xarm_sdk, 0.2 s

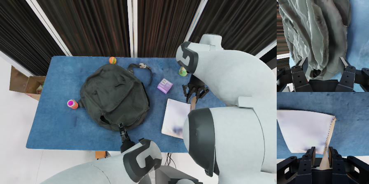R 451 -280 105, -63 5 -78, -7 -100 -1, 26. L 285 69 77, 74 32 -59, -54 -25 -81, 58. Camera 194 -4 848, 37 1 -93, 5 -100 1
right.set_servo_cartesian([450.9, -280.4, 104.8, -179.2, 39.0, -3.4])
right.set_gripper_position(262)
left.set_servo_cartesian([285.5, 69.3, 77.3, -126.4, -1.0, -66.1])
left.set_gripper_position(577)

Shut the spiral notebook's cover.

right.set_servo_cartesian([453.0, -282.6, 105.9, -180.4, 38.0, -4.1])
right.set_gripper_position(2)
left.set_servo_cartesian([284.6, 74.8, 74.5, -126.3, -0.1, -65.5])
left.set_gripper_position(580)
